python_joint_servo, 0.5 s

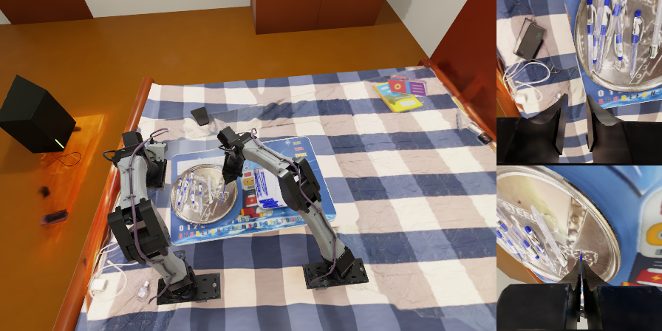R joints 36 138 119 -55 -12 51, 379 101 53, 10 33 -94, -21 -92 -35, 1. L joints 16 98 83 -60 8 25, 330 336 142, 29 -7 -95, -18 -98 1, 24. Camera -142 41 981, 53 -3 -85, -9 -100 -2
right.servo_j([0.622, 2.409, 2.080, -0.951, -0.205, 0.884])
right.gripper.move(0.001)
left.servo_j([0.284, 1.706, 1.445, -1.042, 0.144, 0.445])
left.gripper.move(0.024)

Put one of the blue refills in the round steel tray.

right.servo_j([0.627, 2.418, 1.965, -0.760, -0.239, 0.925])
right.gripper.move(0.000)
